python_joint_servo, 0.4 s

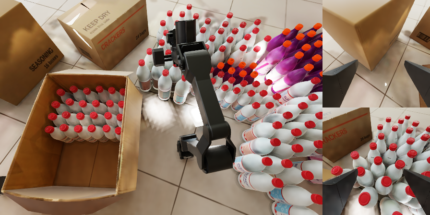R joints 0 71 74 -44 0 1, 358 -397 282, 76 1 -65, 0 -100 -2, 86. L joints -1 69 74 -45 -1 0, 349 397 288, 77 0 -64, 0 -100 0, 86. Camera -72 -260 757, 39 -8 -92, -18 -98 1
right.servo_j([0.002, 1.234, 1.294, -0.760, -0.005, 0.013])
right.gripper.move(0.086)
left.servo_j([-0.020, 1.208, 1.295, -0.786, -0.016, -0.006])
left.gripper.move(0.086)

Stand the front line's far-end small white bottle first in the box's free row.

right.servo_j([-0.143, 1.256, 1.334, -0.868, -0.146, -0.143])
right.gripper.move(0.056)
left.servo_j([-0.019, 1.208, 1.295, -0.786, -0.016, -0.006])
